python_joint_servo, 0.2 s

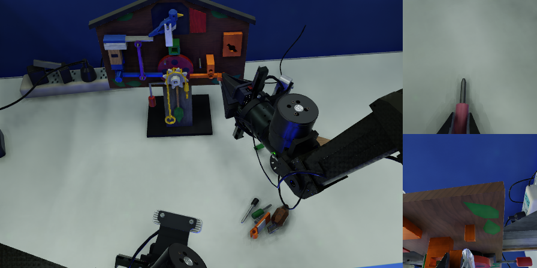R joints 24 119 55 72 -3 99, 499 -72 175, 89 45 10, 1 19 -98, 9. L joints -63 98 31 22 -36 -28, 239 33 15, 74 -25 -63, -33 -94 -1, 10. Camera -43 22 618, 68 -6 -73, -9 -100 0
right.servo_j([0.416, 2.077, 0.961, 1.254, -0.049, 1.736])
right.gripper.move(0.009)
left.servo_j([-1.108, 1.711, 0.548, 0.377, -0.620, -0.484])
left.gripper.move(0.010)

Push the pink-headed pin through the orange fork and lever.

right.gripper.move(0.000)
left.servo_j([-1.111, 1.646, 0.568, 0.293, -0.623, -0.490])
left.gripper.move(0.000)
